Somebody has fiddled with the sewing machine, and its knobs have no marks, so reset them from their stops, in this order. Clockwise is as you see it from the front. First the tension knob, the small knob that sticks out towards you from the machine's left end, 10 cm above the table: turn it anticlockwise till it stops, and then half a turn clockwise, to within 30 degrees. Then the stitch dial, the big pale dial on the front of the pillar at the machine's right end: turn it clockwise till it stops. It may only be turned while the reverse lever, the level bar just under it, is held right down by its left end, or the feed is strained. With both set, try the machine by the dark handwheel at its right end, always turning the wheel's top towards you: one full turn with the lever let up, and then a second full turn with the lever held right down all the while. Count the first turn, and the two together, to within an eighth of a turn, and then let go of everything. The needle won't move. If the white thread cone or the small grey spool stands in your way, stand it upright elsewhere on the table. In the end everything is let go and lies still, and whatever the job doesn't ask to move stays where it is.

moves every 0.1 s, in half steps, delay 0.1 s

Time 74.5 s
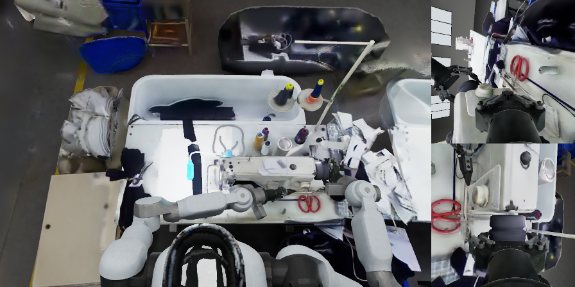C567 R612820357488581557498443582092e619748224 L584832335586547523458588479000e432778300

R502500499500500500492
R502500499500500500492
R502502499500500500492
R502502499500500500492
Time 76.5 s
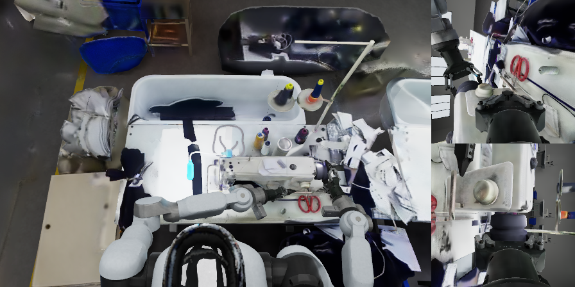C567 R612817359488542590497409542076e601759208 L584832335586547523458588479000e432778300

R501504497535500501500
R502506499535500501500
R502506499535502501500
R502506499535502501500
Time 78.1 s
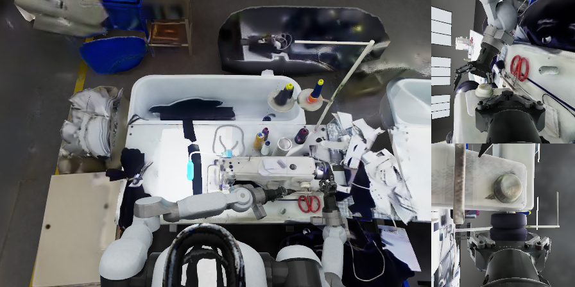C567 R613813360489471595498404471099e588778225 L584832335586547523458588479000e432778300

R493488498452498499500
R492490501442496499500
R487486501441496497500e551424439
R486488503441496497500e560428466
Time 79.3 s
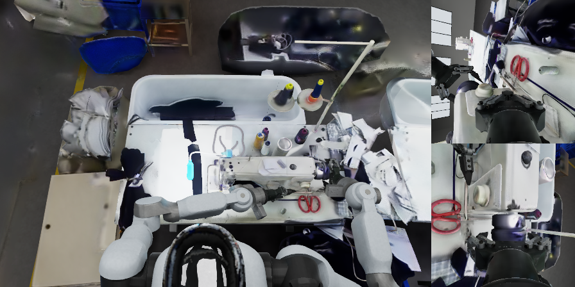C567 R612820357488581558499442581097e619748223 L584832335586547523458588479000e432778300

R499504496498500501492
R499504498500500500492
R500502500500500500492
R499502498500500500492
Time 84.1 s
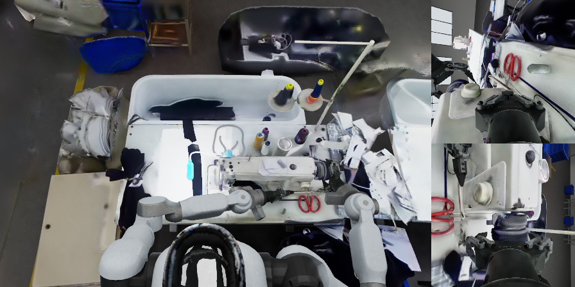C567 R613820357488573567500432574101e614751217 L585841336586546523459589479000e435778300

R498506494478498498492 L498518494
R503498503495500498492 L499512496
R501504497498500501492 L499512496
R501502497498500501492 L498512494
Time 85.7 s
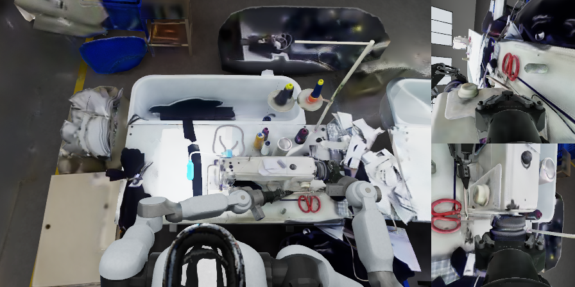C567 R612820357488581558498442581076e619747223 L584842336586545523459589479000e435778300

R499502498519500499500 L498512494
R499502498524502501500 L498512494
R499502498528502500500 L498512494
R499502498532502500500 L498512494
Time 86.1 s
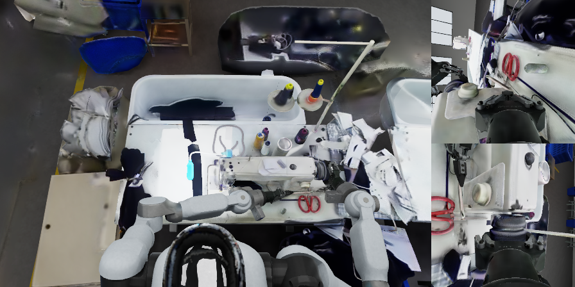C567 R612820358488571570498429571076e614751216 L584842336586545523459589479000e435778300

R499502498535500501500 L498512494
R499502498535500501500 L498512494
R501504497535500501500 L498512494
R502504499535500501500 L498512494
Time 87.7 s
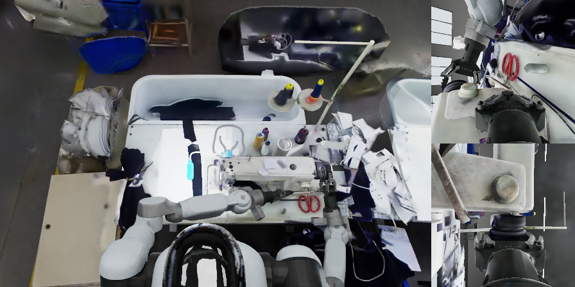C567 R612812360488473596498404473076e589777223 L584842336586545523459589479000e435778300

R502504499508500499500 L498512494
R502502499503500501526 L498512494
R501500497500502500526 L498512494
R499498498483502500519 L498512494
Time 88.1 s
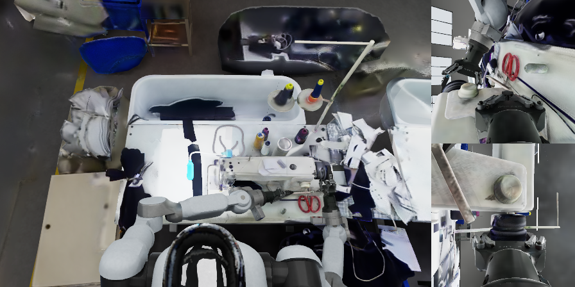C567 R612812360488468594498405468089e588778225 L584842336586545523459589479000e435778300

R500496500466500501505 L498512494
R496488500452498499500 L498512494
R493488505442498499500 L498512494
R488486503441496497500e549424440 L498512494
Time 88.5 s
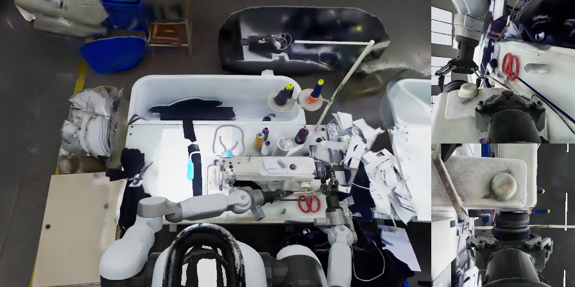C567 R614816360490500599499400500101e592771214 L584842336586545523459589479000e435778300

R487486505441496497500e562428467 L498512494
R486494503437496499500 L498512494
R486492503439496498500 L498512494
R490494502439496498500 L498512494
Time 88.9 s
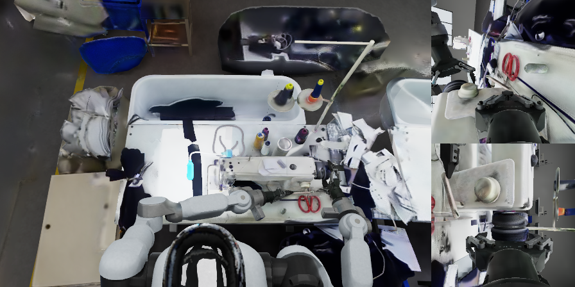C567 R613818359489546588500412547101e603757209 L584842336586545523459589479000e435778300

R492498501439496498500 L498512494
R496496500452496497495 L498512494
R496502495461498498495 L498512494
R496506495478500498492 L498512494
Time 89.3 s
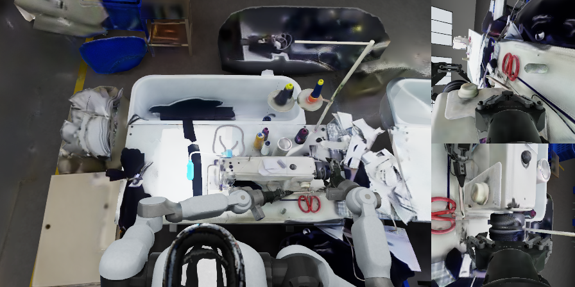C567 R612820357488578561499438578099e617748220 L584842336586545523459589479000e435778300

R500498504495498498492 L498512494
R497504497498498501492 L498512494
R499500498500500500492 L498512494
R500500500500500500492 L498512494
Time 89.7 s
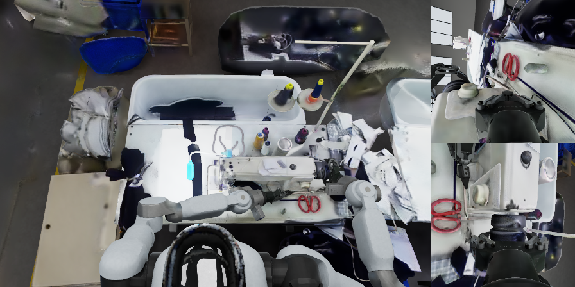C567 R612820357488582557498443582089e621746225 L584842336586545523459589479000e435778300

R500500500500500500492 L498512494
R500500500500500500492 L498512494
R500500500500500500492 L498512494
R500500500500500500492 L498512494
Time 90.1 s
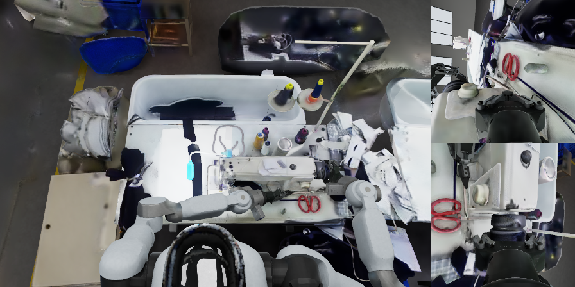C567 R612820357488582557498443582079e621746224 L584842336586545523459589479000e435778300

R500500500500500500492 L498512494
R500500500500500500492 L498512494
R500500500500500500495 L498512494
R500500500500500500495 L498512494
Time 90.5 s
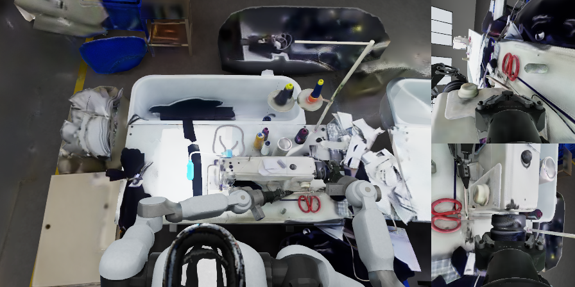C567 R612820357488582556498443582076e620746224 L584842336586545523459589479000e435778300

R500500500504500500506 L498512494
R499500498506500500500 L498512494
R499502498513500499500 L498512494
R499502498517500500500 L498512494
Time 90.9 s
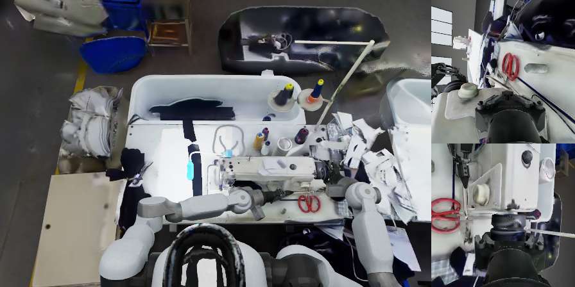C567 R612820357489579560498440580076e619747222 L584842336586545523459589479000e435778300

R499502498524500501500 L498512494
R499502498529500502500 L498512494
R499502498532500500500 L498512494
R499502498535502501500 L498512494
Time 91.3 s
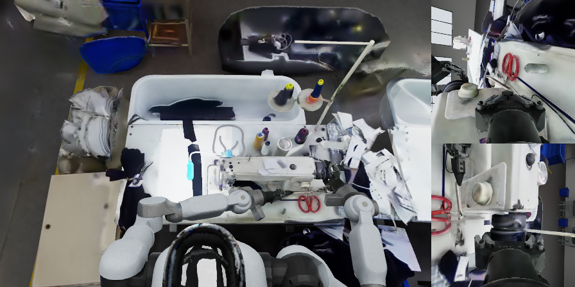C567 R612819358488566574498425566076e612752214 L584842336586545523459589479000e435778300

R499504498535502501500 L498512494
R500504500535500501500 L498512494
R500504500535500501500 L498512494
R502504499535500501500 L498512494
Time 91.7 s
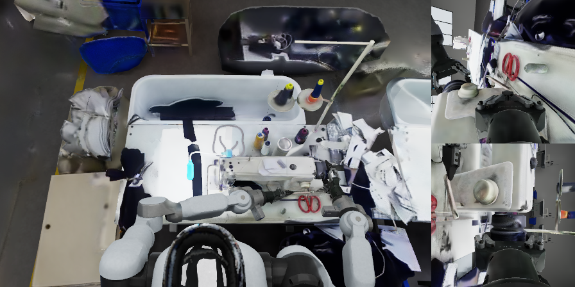C567 R612817359488542590497409542076e602758208 L584842336586545523459589479000e435778300

R502506499535500501500 L498512494
R502506499535502501500 L498512494
R502506499535502501500 L498512494
R502506499535500501500 L498512494
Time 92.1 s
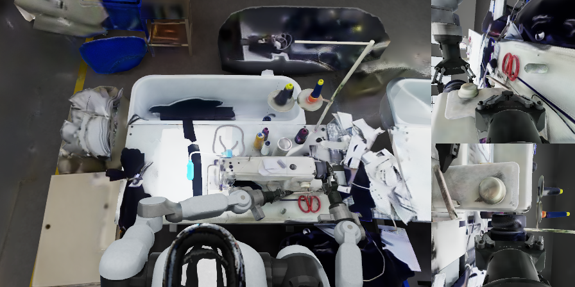C567 R612815360488515598497401515077e595765209 L584842336586545523459589479000e435778300

R502506499533500502500 L498512494
R503506501533502502500 L498512494
R503506501531502503500 L498512494
R503504501529500502500 L498512494
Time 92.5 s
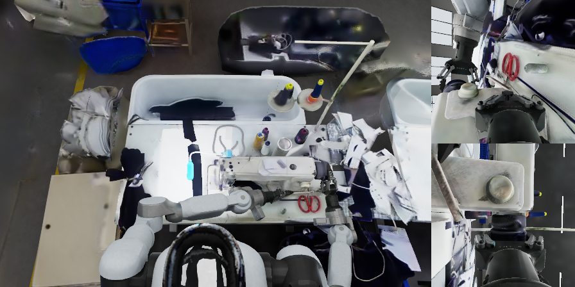C567 R612813360488488598498401487076e591773216 L584842336586545523459589479000e435778300

R502504499522500500500 L498512494
R502504499518500502500 L498512494
R502504499513502501500 L498512494
R502504499509502501500 L498512494
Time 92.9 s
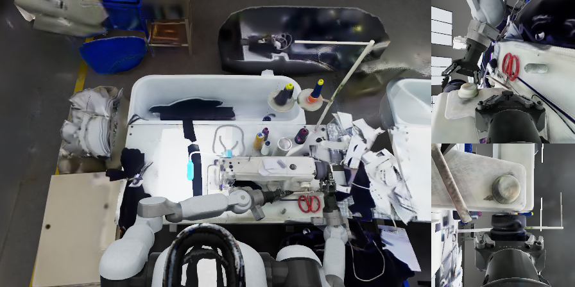C567 R612812360487471595498405470076e589778225 L584842336586545523459589479000e435778300

R502502499502500499526 L498512494
R501500497500500500526 L498512494
R501498497483500500519 L498512494
R500496500466500501505 L498512494
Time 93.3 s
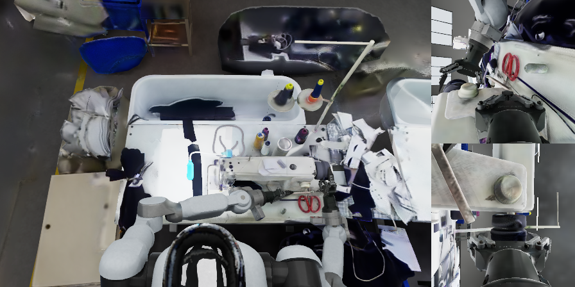C567 R612813360488471595498404471099e589778225 L584842336586545523459589479000e435778300

R497490499452498497500 L498512494
R494492502442498499500 L498512494
R493490503439498498500 L498512494
R488490503439496498500e562426467 L498512494
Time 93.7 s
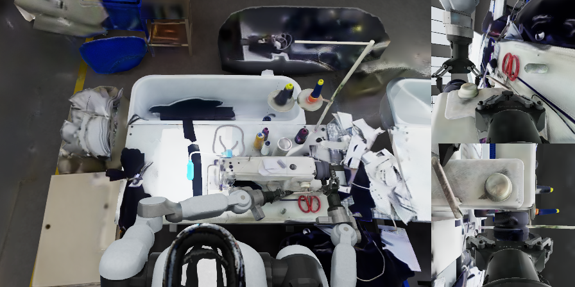C567 R614816360489511599499401511101e594767211 L584842336586545523459589479000e435778300

R488492503439496498500e573428495 L498512494
R488496503438496496500 L498512494
R489498500437496499500 L498512494
R493500498437496499500 L498512494
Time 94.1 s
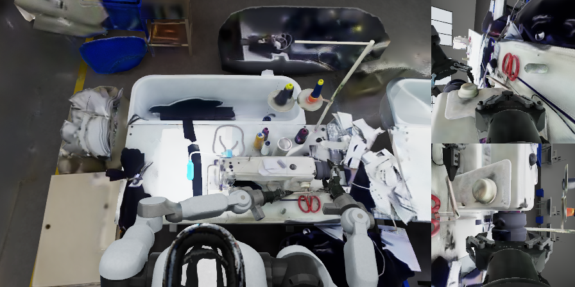C567 R613819358489557582500418557101e607754211 L584842336586545523459589479000e435778300

R497496499450498498495 L498512494
R498502494461498498495 L498512494
R498506494478498498492 L498512494
R503500503495498498492 L498512494
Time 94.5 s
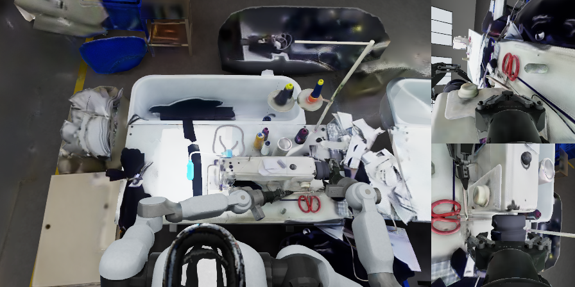C567 R612820357488581558499442581097e620746223 L584842336586545523459589479000e435778300

R501504497498500501492 L498512494
R501504497500500500492 L498512494
R499502498500500500492 L498512494
R499502498500500500492 L498512494
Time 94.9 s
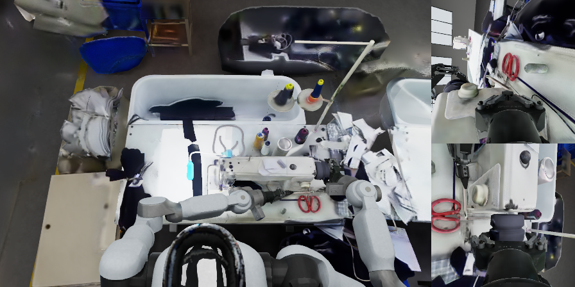C567 R612820357488581557498442582087e621745225 L584842336586545523459589479000e435778300

R499502498500500500492 L498512494
R499502498500500500492 L498512494
R500500500500500500492 L498512494
R500500500500500500492 L498512494
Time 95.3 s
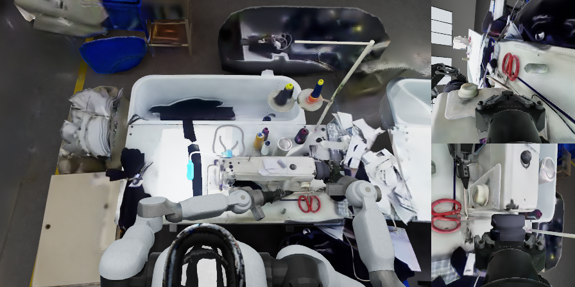C567 R612820357488581557498443582077e621745224 L584842336586545523459589479000e435778300

R500498500500500500492 L498512494
R500498500500500500495 L498512494
R501498502500500500495 L498512494
R500500500502500499506 L498512494
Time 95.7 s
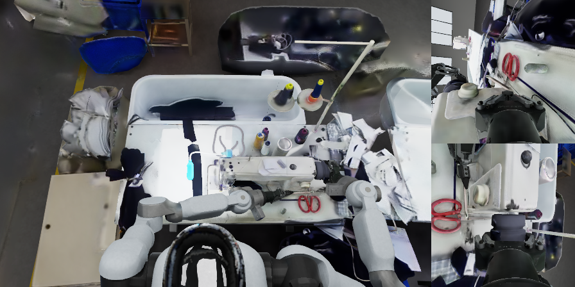C567 R612820357488582557498443582076e621746224 L584842336586545523459589479000e435778300

R501500497506500500500 L498512494
R500500500513500499500 L498512494
R499502498517500500500 L498512494
R499502498523500499500 L498512494
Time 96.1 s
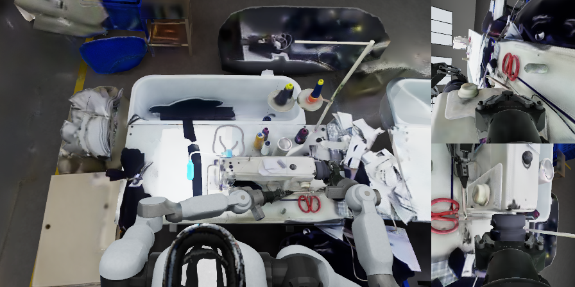C567 R612820357488577562498437578076e618747221 L584842336586545523459589479000e435778300

R501502497528500500500 L498512494
R499502498532500500500 L498512494
R499502498535500501500 L498512494
R499504498537500501500 L498512494
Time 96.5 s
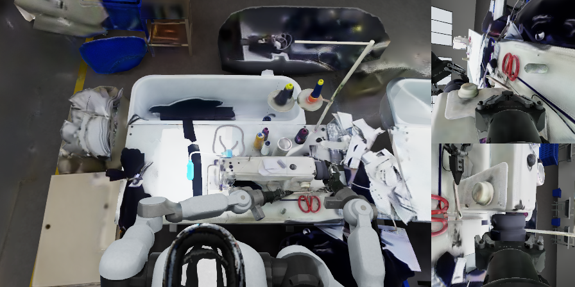C567 R612819358488561578498421561076e610752212 L584842336586545523459589479000e435778300

R502504499537500501500 L498512494
R502504499535502501500 L498512494
R502504499535502501500 L498512494
R502504499535500501500 L498512494
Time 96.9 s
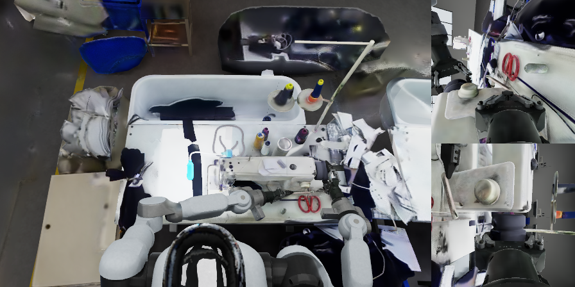C567 R612817359488536593497407536077e601759207 L584842336586545523459589479000e435778300

R502506499535500501500 L498512494
R502506499535502501500 L498512494
R502506499535502501500 L498512494
R502506499535500501500 L498512494
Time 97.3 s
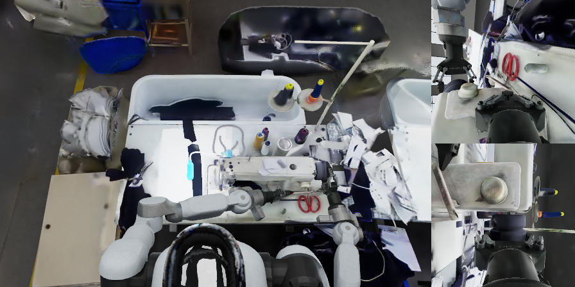C567 R612815360488509599497400508077e594767210 L584842336586545523459589479000e435778300

R503506501535500501500 L498512494
R503506501531500503500 L498512494
R502504499529502502500 L498512494
R504504499522502502500 L498512494
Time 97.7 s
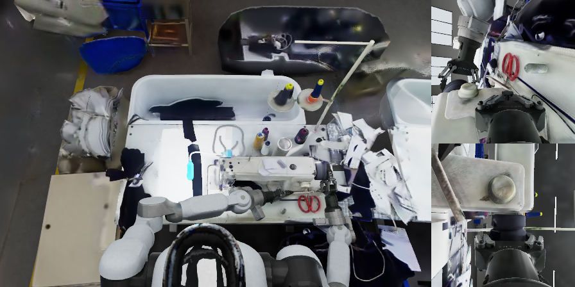C567 R612813360487482598498402482076e591774219 L584842336586545523459589479000e435778300

R502504499518500502500 L498512494
R502504499513500499500 L498512494
R502504499509502501500 L498512494
R504502499503502501526 L498512494
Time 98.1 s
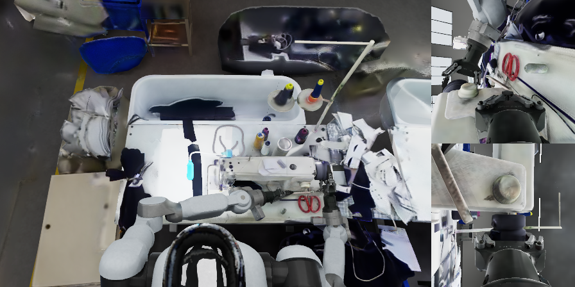C567 R612812360487470594498405469076e589778225 L584842336586545523459589479000e435778300

R501500497500500500526 L498512494
R499496498483500500519 L498512494
R500496500468500500505 L498512494
R495490498454498499500 L498512494
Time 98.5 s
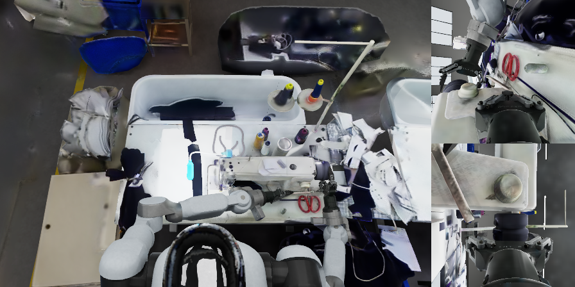C567 R613814360489478597498402478101e590776221 L584842336586545523459589479000e435778300

R493494503442498499500 L498512494
R490488502439496498500e551420439 L498512494
R488488503439496498500e562424467 L498512494
R486494501439496498500 L498512494
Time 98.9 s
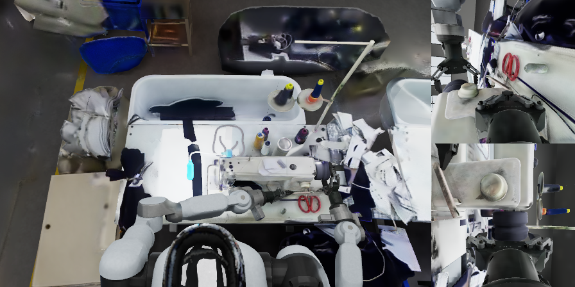C567 R614817360489524597499403524101e598763209 L584842336586545523459589479000e435778300

R486496501439496498500 L498512494
R492498501439496498500 L498512494
R494498500439498498500 L498512494
R496498500450498498495 L498512494
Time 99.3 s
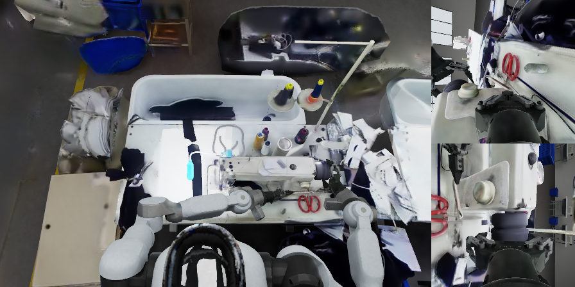C567 R613820357489566574500426567101e612751213 L584842336586545523459589479000e435778300

R494500496461496498495 L498512494
R498506494478498500492 L498512494
R503500503496500500492 L498512494
R501506497500500500492 L498512494
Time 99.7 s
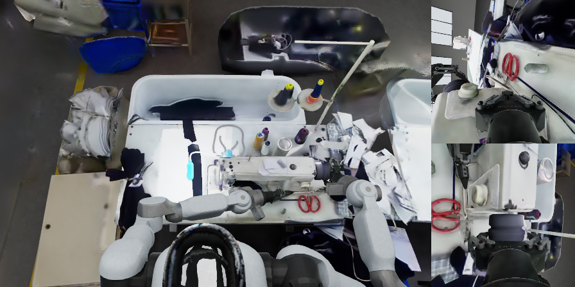C567 R612819357488581557498443582094e621745225 L584842336586545523459589479000e435778300

R500504500500500500492 L498512494
R500504500500500500492 L498512494
R502504499500500500492 L498512494
R502502499500500500492 L498512494
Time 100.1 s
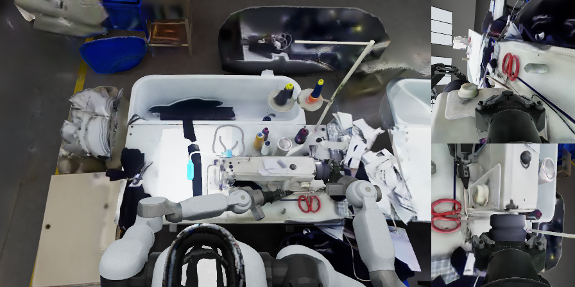C567 R612820357488582557498443582084e621745225 L584842336586545523459589479000e435778300

R500500500500500500492 L498512494
R500500500500500500492 L498512494
R500500500500500500492 L498512494
R500500500500500500492 L498512494
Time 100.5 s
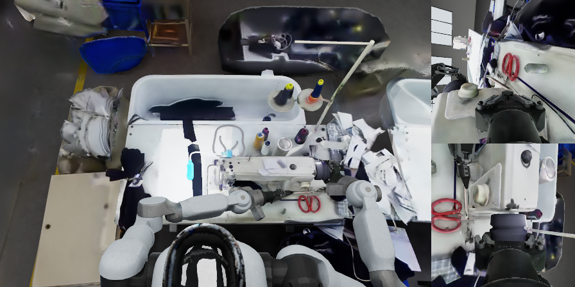C567 R612820357488582557498443582076e621745225 L584842336586545523459589479000e435778300

R500500500500500500495 L498512494
R500498500500500500495 L498512494
R500500500504500500506 L498512494
R499500498506500500500 L498512494
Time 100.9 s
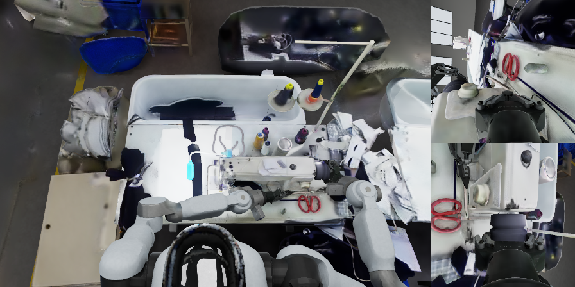C567 R612820357488581557498442582076e621745224 L584842336586545523459589479000e435778300

R499500498513500499500 L498512494
R499502498517500500500 L498512494
R499502498522500500500 L498512494
R499502498526500501500 L498512494
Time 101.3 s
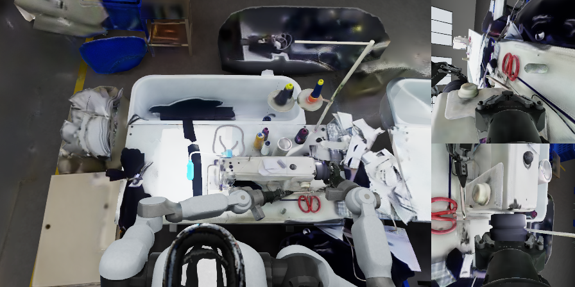C567 R612820357488574566498434575076e617748219 L584842336586545523459589479000e435778300

R499502498532500500500 L498512494
R499502498535500501500 L498512494
R499502498535502501500 L498512494
R499504498535502501500 L498512494
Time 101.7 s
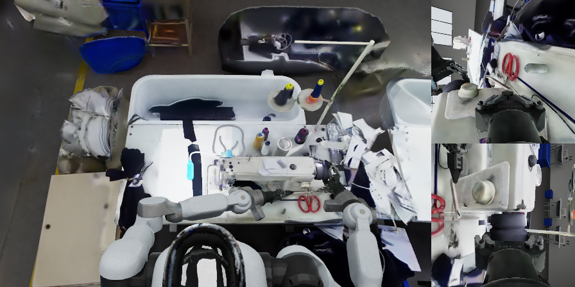C567 R612818359488555583497417555076e608754210 L584842336586545523459589479000e435778300

R499504498535500501500 L498512494
R500504500535500501500 L498512494
R502504499535500501500 L498512494
R502506499533500502500 L498512494
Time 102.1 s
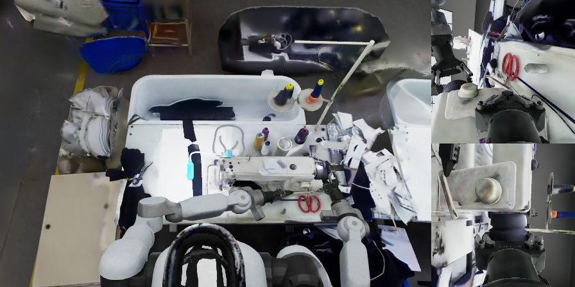C567 R612816360488530595497405530076e600760207 L584842336586545523459589479000e435778300

R502506499533502502500 L498512494
R502506499535502501500 L498512494
R502506499535500501500 L498512494
R502506499533500502500 L498512494
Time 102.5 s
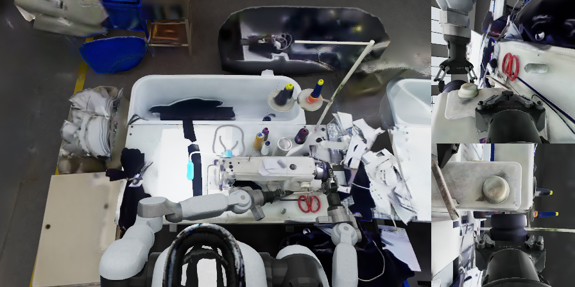C567 R612814360488502599497400502076e593768211 L584842336586545523459589479000e435778300

R502506499530502501500 L498512494
R502504499529502502500 L498512494
R502504499522500502500 L498512494
R502504499518500502500 L498512494
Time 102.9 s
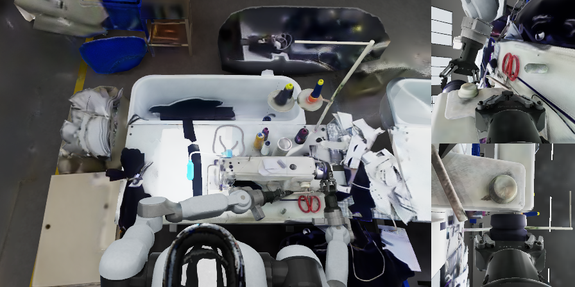C567 R612813360488479597498402478076e590776220 L584842336586545523459589479000e435778300

R502504499511500500500 L498512494
R502504499507502502500 L498512494
R502500499503500501526 L498512494
R501498497500500500526 L498512494
